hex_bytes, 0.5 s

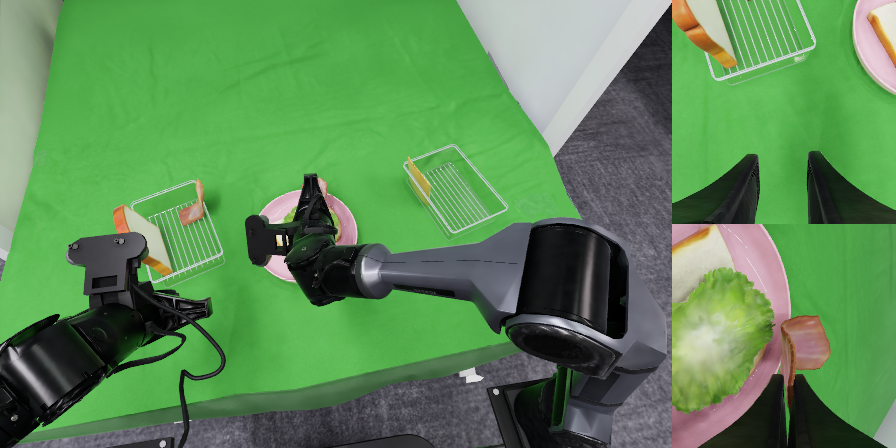R -45 564 343, -11 65 75, -2 -76 65, 4. L -233 492 161, -8 85 51, 99 1 14, 24. Camera 692, 0 87 50, 100 0 0

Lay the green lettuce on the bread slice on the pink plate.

80E7F98408007FF804FFF7FC7F87F18018007F0BEF
